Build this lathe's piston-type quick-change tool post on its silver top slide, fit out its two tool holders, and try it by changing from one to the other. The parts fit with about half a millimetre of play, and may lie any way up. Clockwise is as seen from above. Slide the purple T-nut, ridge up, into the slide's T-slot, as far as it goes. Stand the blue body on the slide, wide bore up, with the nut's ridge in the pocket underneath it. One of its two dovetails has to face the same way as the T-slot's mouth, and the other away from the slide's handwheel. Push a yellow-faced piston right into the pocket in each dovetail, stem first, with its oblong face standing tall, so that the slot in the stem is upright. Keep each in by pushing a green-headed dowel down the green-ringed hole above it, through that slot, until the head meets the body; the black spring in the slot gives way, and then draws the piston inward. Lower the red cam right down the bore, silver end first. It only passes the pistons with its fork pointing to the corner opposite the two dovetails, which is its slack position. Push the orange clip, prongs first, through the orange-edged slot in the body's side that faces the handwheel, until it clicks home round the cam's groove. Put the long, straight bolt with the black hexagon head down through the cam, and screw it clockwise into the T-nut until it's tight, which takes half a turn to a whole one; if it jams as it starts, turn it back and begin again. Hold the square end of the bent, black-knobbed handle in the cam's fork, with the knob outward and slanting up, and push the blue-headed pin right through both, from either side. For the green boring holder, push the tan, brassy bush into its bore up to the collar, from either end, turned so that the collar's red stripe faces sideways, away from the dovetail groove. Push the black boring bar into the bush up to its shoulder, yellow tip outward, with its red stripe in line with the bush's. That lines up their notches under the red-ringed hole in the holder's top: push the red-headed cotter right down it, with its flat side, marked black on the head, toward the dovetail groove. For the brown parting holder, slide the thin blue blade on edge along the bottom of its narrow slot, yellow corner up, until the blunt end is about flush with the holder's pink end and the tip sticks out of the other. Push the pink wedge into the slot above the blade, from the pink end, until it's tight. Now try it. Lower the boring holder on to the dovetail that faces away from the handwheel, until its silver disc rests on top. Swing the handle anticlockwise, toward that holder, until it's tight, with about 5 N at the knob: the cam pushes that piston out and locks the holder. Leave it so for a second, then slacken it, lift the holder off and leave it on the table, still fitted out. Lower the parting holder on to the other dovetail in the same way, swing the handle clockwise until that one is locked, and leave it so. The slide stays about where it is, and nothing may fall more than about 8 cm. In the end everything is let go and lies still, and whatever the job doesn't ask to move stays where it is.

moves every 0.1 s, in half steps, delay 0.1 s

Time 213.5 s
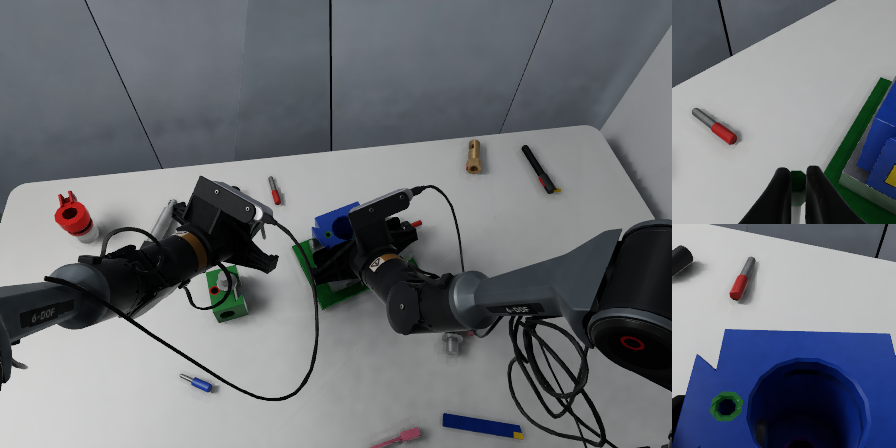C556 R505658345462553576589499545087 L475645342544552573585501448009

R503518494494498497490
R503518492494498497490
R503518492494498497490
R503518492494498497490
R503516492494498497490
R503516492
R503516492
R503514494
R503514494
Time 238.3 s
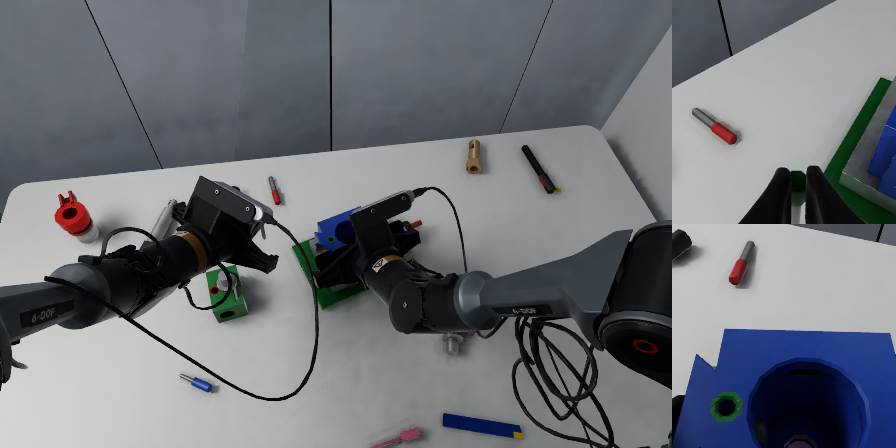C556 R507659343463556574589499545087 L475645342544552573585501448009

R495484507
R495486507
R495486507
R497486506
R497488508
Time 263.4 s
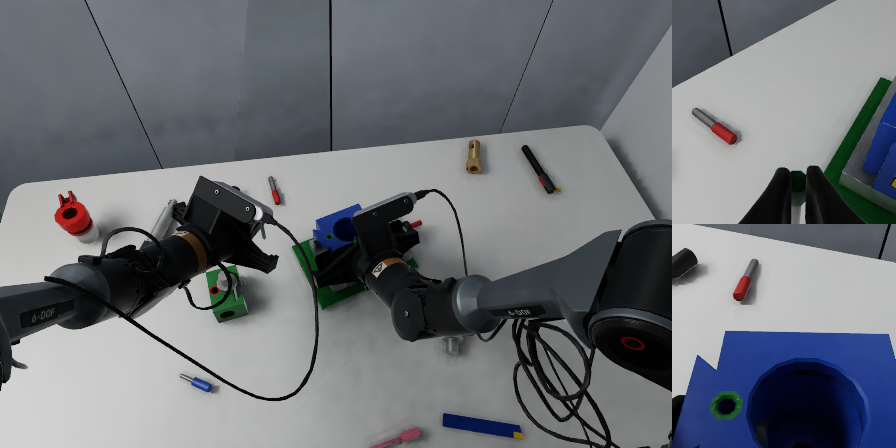C556 R506658344461551577589501545087 L475645342544552573585501448009

R500514502
R500514502
R500514502
R500514502
R500514502
R500514502
R500514502
R500514502
R500514502
R500514502
R497504504
R497494508504500501490
R497494508
R499496506
R499496506
R499496508
R497496508
R497496508
R499498506
R499500504
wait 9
R499500504
R499500504504500501490
R499500510498500500490
R498500514492502501490
R495504507499502494490
R494504501510500489490
R500502498516502500490
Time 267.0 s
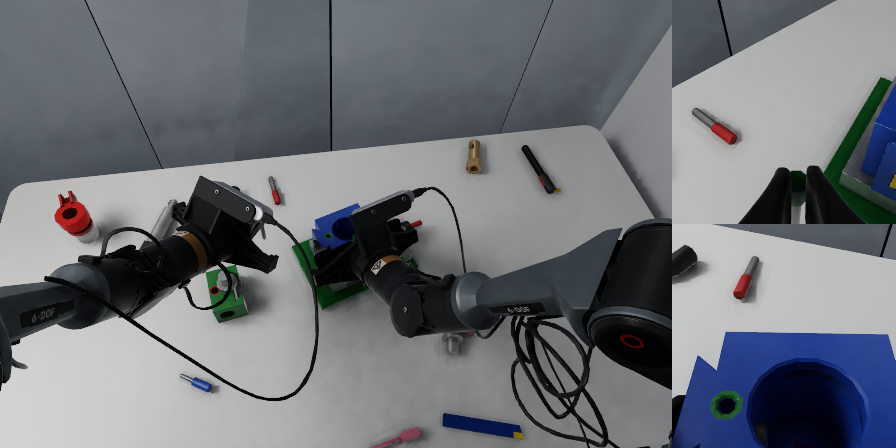C556 R505658344461552576589499546087 L475645342544552573585501448009

R506502499517502510490
R507502505502502516490
R504500513488500515490
R498502512486500500490
R493502509488500486490
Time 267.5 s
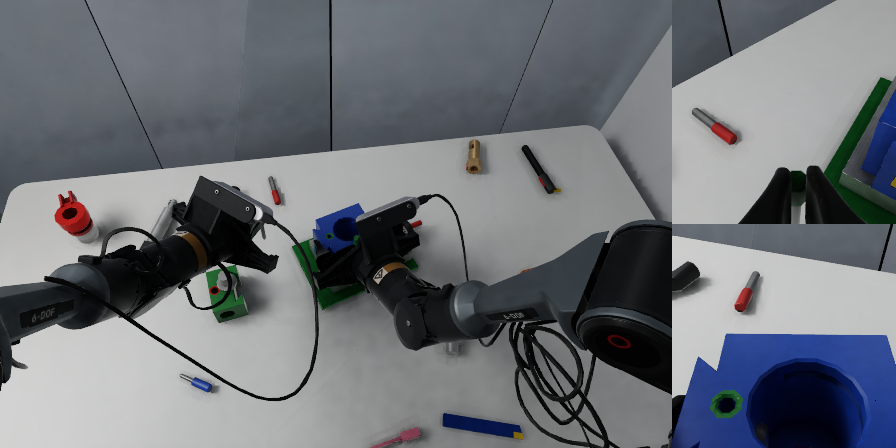C556 R506658344459547578589502546087 L475645342544552573585501448009

R497502504495502491490
R503504496502502498490
R505508495
R503508494
R503510494501498496490
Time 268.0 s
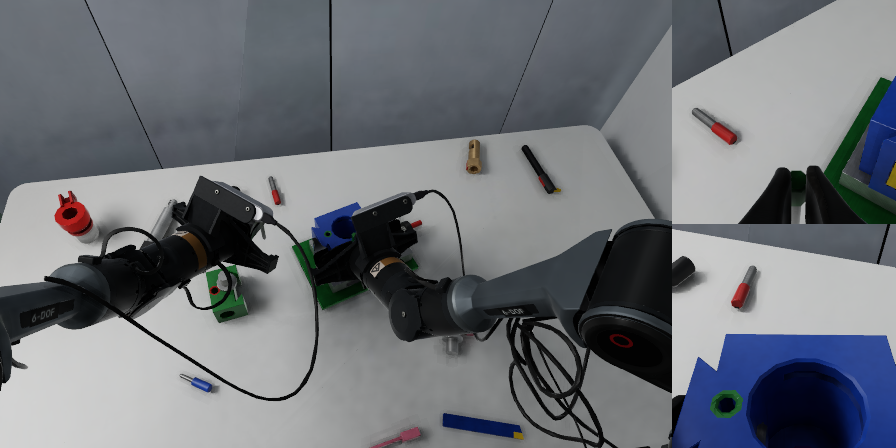C556 R505658345461549578590502544087 L475645342544552573585501448009

R503512494
R501512494
R503510494
R503510494
R501510494
R501512494
R503510494
R503508496
R503508496
R503508496
R503508496
R503508496
R503508496
R502508498
R503508496
R503508496
R502508498
R502506498
R502504498
R504508497
R505512495
R505516495497500496490
R505520493495500495490
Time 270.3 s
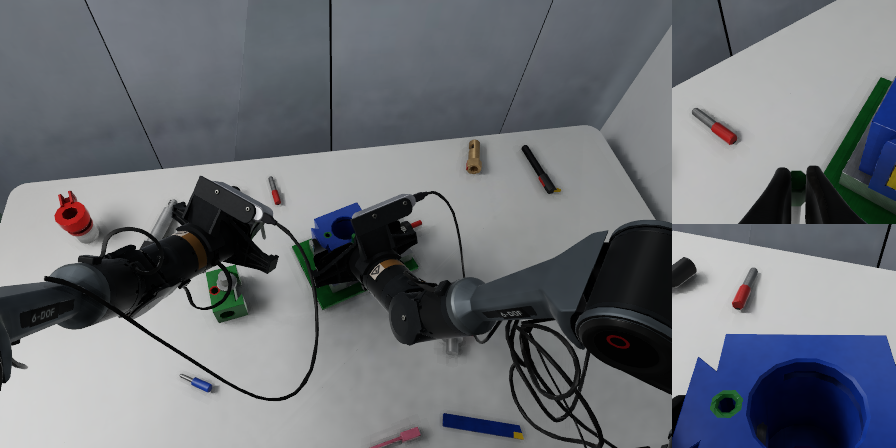C556 R505658345460548578589500545087 L475645342544552573585501448009

R505520493495500495490
R505520493494500497490
R505520493494500497490
R505520493494500497490
R505520493494500497490
R507520493494500497490
R507520493494500497490
R507520493494500497490
R507520493492500497490
R507520493492500497490
R507520493492500497490
R507520493492500497490
R507520493492500497490
R504510497496500497490
R504502501498500500490
R504508499
R506516497494500497490
R507520495494500497490
R507524493492500497490
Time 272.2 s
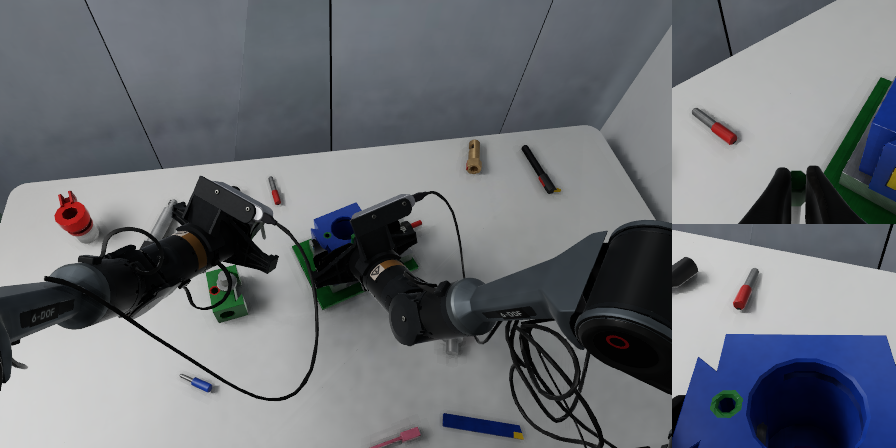C556 R505658344460548578589500545087 L475645342544552573585501448009

R509530491491500495490
R510532489489500494490
R510530489491500495490
R510530489491500495490
R510530489491500495490
R510530489491500495490
R510530489491500495490
R510530489491500495490
R510530489491500495490
R510530489491500495490
R510530489491500495490
R510530489491500495490
R510530489491500495490
R510530489491500495490
R510530489491500495490
R503514494494500497490
R498500500498500500490
R498502498498500500514
R498504498498500500512
R498504498498500500511
R489470511505502509500
R479440523514502516500
